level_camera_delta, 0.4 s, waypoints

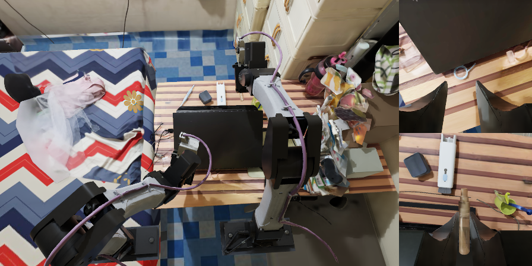R 155 728 485, -7 79 61, 99 -1 12, 13. L -48 827 197, 19 79 58, 95 0 -31, 36. Camera 921, 0 93 38, 100 0 0

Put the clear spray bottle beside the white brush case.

R515501549502515501487 L496530491499496501501
